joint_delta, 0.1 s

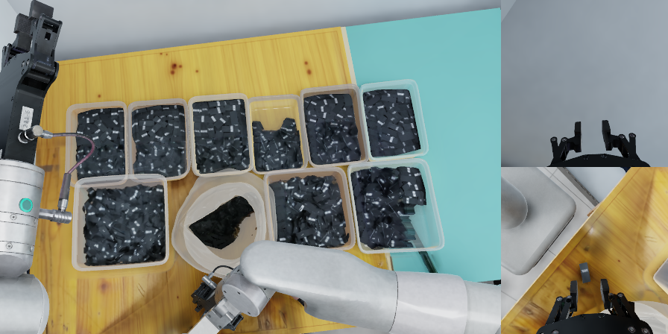R joints 51 32 -79 -107 -13 26 70, 279 23 74, -11 34 -94, 74 65 15, 29. L joints -46 11 16 -123 -88 25 71, 536 116 588, 98 -19 3, -15 -68 72, 26. Camera 241 -43 1020, 29 -4 -96, -15 -99 0

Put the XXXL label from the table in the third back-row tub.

R533476457522515494493501 L500500500500500500500501
